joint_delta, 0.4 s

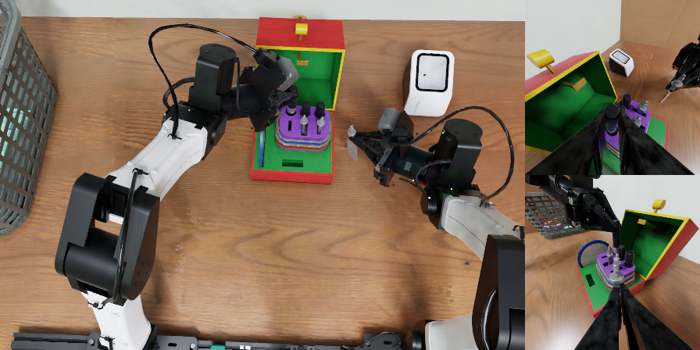R joints -4 94 37 27 -59 -25, 376 -143 146, 54 80 -26, 83 -56 -1, 5. L joints -17 112 75 5 41 23, 459 -22 174, 40 -82 -41, -90 -43 -2, 17. Camera 27 26 893, 35 1 -94, 0 -100 -1

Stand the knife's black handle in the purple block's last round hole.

R500500500500500500495 L502499493512507500483
